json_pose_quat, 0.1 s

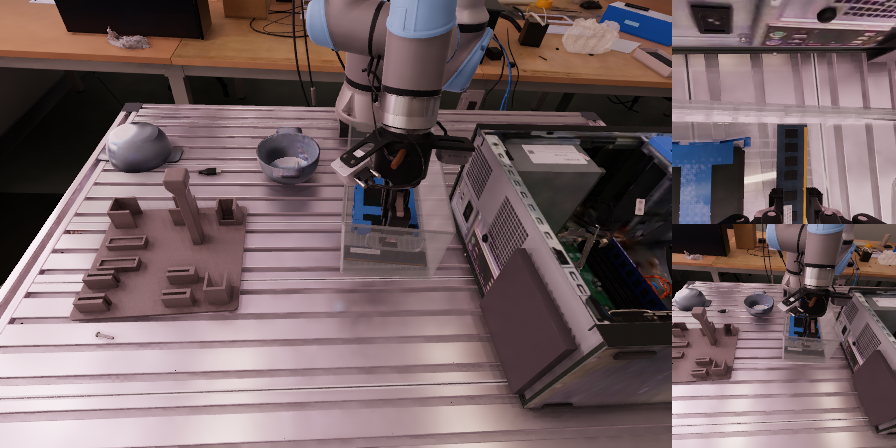R 392 -7 36, 26 -3 -97, 96 -11 26, 22. Camera 760 -126 466, -68 6 -73, 4 100 5
{"arm": {"position": [0.392, -0.007, 0.036], "rotation": [0.098, 0.738, 0.661, 0.088], "gripper": 0.022}}

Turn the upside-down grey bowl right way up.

{"arm": {"rotation": [0.097, 0.738, 0.662, 0.089]}}
